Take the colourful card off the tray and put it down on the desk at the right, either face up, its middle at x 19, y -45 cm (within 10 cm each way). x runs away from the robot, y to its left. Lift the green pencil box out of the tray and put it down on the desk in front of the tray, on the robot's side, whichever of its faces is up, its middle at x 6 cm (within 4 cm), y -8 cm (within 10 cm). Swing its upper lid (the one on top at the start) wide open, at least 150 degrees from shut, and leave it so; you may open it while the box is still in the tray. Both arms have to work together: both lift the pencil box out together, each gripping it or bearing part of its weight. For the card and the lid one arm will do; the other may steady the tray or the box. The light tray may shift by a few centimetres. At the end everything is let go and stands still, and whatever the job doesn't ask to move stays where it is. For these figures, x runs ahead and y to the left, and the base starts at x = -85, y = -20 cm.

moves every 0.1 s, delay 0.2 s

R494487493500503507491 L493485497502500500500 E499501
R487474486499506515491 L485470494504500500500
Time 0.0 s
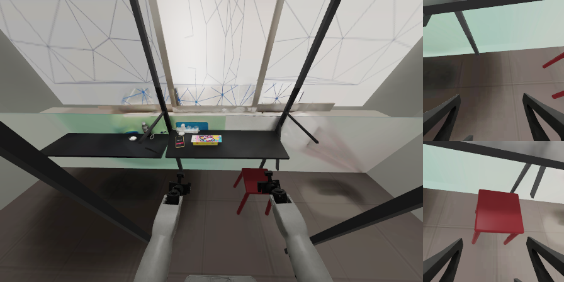C540 R590686364510563577599485500089e577655212 L446690363496564577599511495089e450655212 E500540

R481466482499508519484 L480460492505500501492
R475467483500507519490 L478462491505500502492
R475468483500508519484 L480464491504500501492
R479468482499508519490 L481464491504500500500
R480467482499508519484e521500487 L481462491505500501494
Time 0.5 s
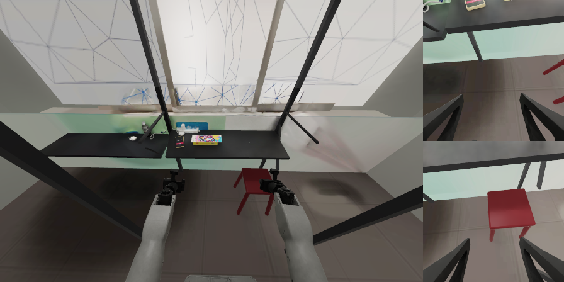C540 R584671356501565576598513487064e568655209 L439673360496557582599511497080e446654208 E500540

R482465480498507518490e539500485 L481462491505501501500
R486461477498508519484e525499486 L482463491504501501494
R480457476498508522490e506499489 L481463491504500501500
R480469482499505516495 L489477495503500501500
R487483490500502508500 L497493497
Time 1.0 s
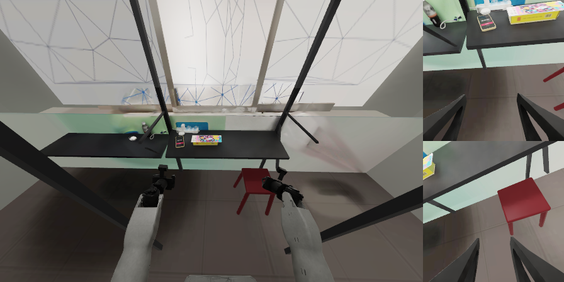C540 R578657349494565576588539474037e569655205 L429654356496550586599511498070e440653205 E500540

R493496497e500500498 L502503499
R499503499e506500499 L502503499
R500502500 L502502499
R498502500 L501501499
R498502500
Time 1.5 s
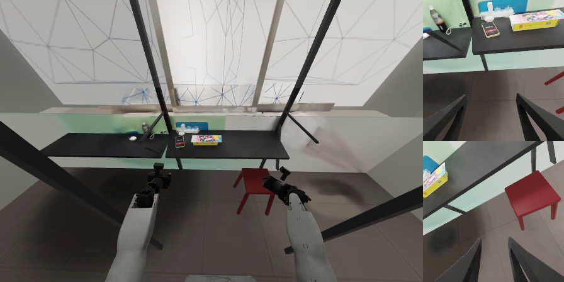C540 R575652346491564576585545473037e568655204 L428651356496549587599512498070e439653204 E500540

R498501500
hold
B505499500
B510499500
B515499500
B518498500
B520498500
B520498500
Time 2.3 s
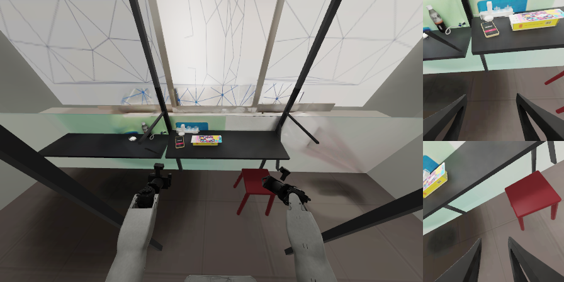C540 R578653349491564576585545472037e571656206 L431652358496549587599512498070e442654206 E500540

B520498500
B520497500
B520497500
B520497500
B520497500
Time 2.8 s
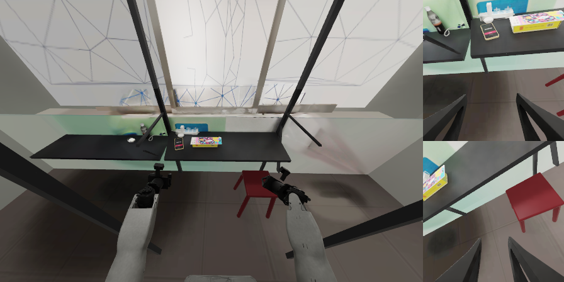C540 R582652346490564576585545472037e575655204 L435652356496549587599512498070e446653204 E500540

B520498500
B520498500
B520498500
B520497500
B520497500
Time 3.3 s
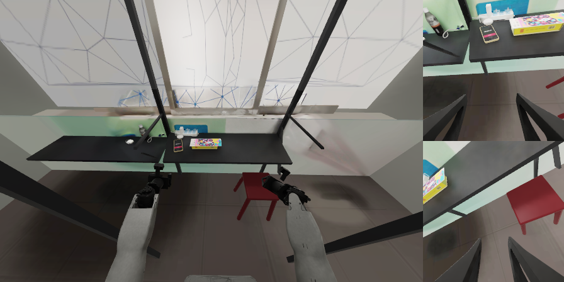C540 R576653346491564576585545472037e568656203 L428653355496549587599512498070e439654203 E500540

B520497500
B520497500
B520498500
B520498500
B520498500
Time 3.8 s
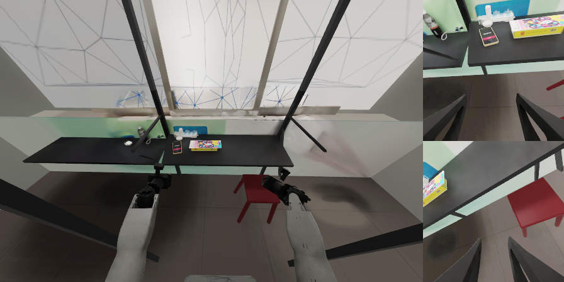C540 R578652346491564576585545472037e570655203 L430652356496549587599512498070e441653204 E500540

B520497500
B520497500
B520497500
B520498500
B520498500
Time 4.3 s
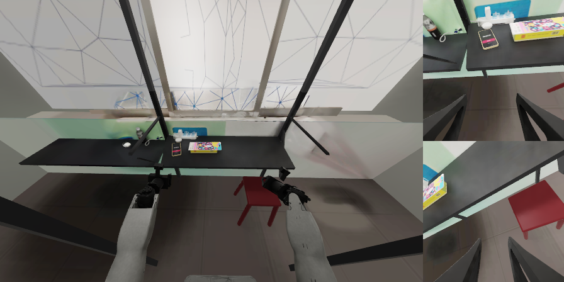C539 R576649349490564576585545473037e569652206 L428649357495549587599512499070e440650205 E500540

B520498500
B520497500
B520497500
B520497500
B520497500
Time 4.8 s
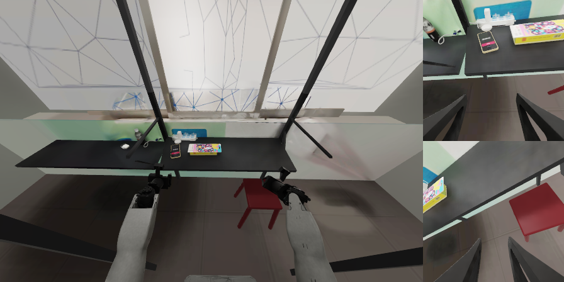C540 R578652348489564576585545474037e573655205 L430652355494549587599512500070e444653203 E500540

B520498500
B520498500
B520498500
B520498500
B520497500
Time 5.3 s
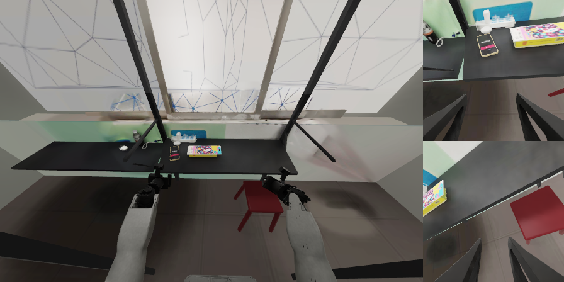C539 R572651346492564576584545471037e563654203 L425651358497549587599512496070e433652206 E500540

B520497500
B520497500
B520497500
B520498500
B520498500
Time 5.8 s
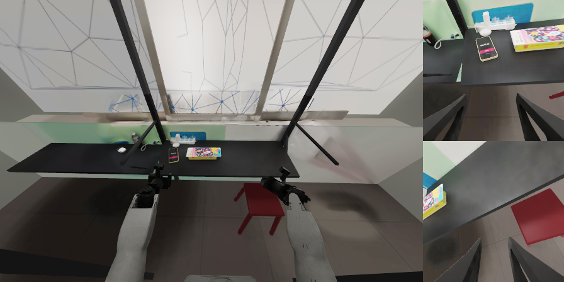C540 R578650349490564576585545473037e571653206 L431650358496549587599512498070e442651206 E500540

B520498500
B520497500
B520497500
B520497500
B520498500
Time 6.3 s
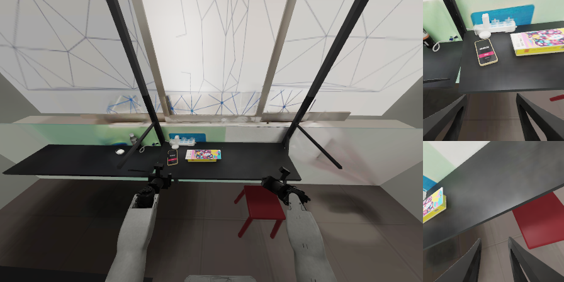C540 R577652348491564576585545472037e569655205 L429652358496549587599512498070e440653206 E500540

B520498500
B520498500
B520497500
B520497500
B520497500
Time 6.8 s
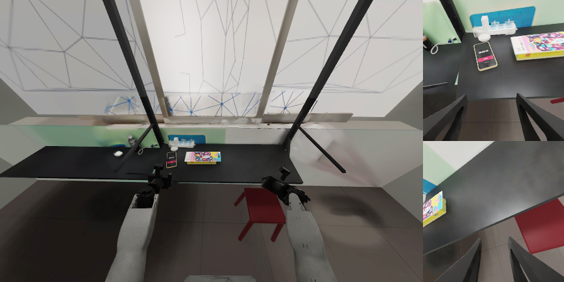C540 R578653344491564576585545472037e570656202 L431653355497549587599512497070e440654203 E500540

B520497500
B520498500
B520498500
B520498500
B520497500
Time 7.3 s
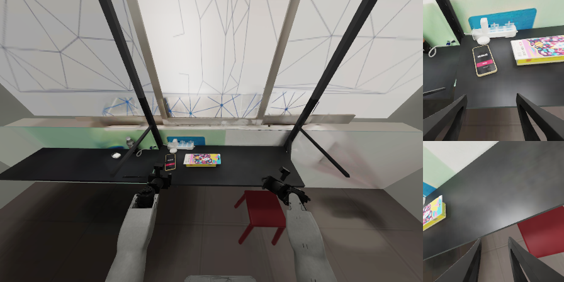C539 R578648351490564576585545473037e571651209 L431648361496549587599512498070e442649209 E500540

B520497500
B520497500
B520498500
B520498500
B520498500
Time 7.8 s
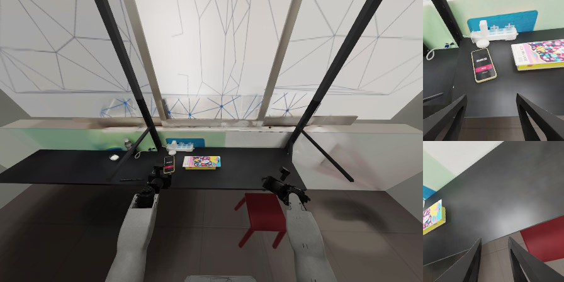C540 R573653348490564576585545473037e567656206 L426653357495549587599512499070e438654205 E500540

B520497500
B520497500
B520497500
B520497500
B520498500
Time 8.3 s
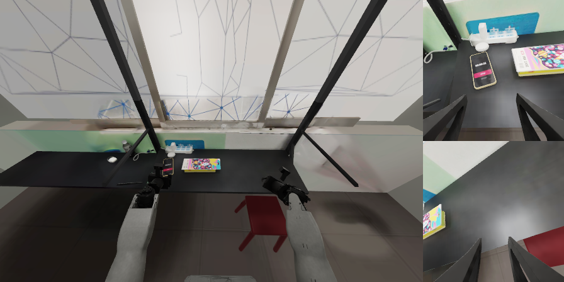C540 R577657347491564576585545472037e568660204 L430657357497549587599512497070e439658205 E500540

B520498500
B520498500
B520497500
B520497500
B520497500
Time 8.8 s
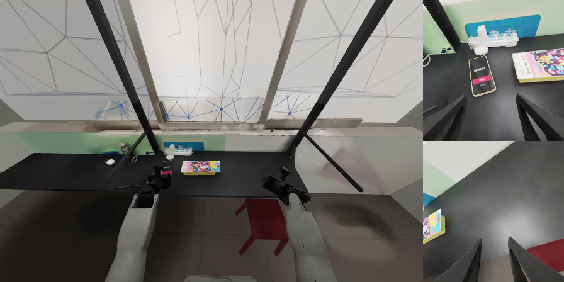C540 R579652345491564576585545472037e571655203 L432652357497549587599512497070e441653204 E500540

B520497500
B520498500
B520498500
B520498500
B520497500
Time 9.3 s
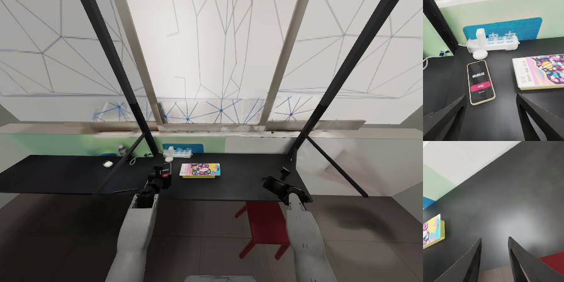C540 R575655345491564576585545472037e568658202 L428655354496549587599512498070e438656202 E500540

B520497500
B520497500
B520498500
B520498500
B520498500
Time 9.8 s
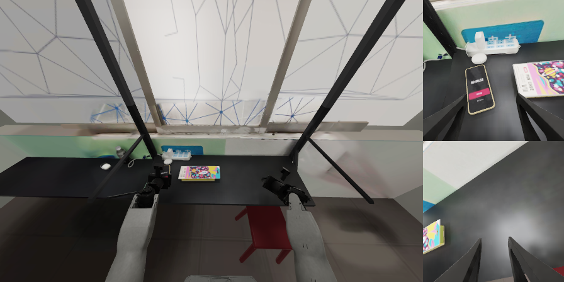C540 R577653345491564576585545472037e569656202 L430653355496549587599512497070e440654203 E500540

B520497500
B520497500
B520497500
B520497500
B520498500
